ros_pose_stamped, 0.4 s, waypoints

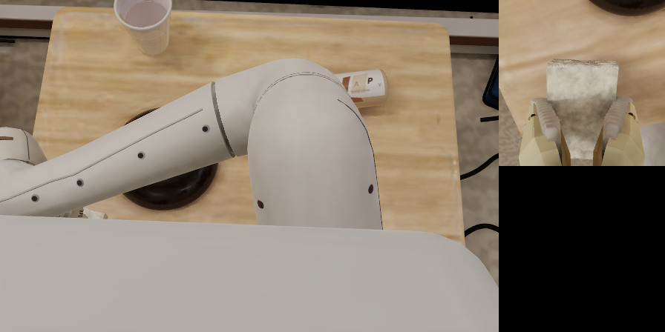R 364 249 93, 0 -1 -100, -24 -97 1, 70. Camera 146 -39 1074, 34 1 -94, 3 -100 0
pose: {position: {x: 0.3644, y: 0.2488, z: 0.0933}, orientation: {x: 0.992, y: -0.123, z: 0.000, w: 0.003}}
gripper: {position: 0.0698}

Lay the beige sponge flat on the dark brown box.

pose: {position: {x: 0.4308, y: 0.2059, z: 0.1511}, orientation: {x: 0.922, y: -0.386, z: -0.001, w: 0.000}}
gripper: {position: 0.0307}
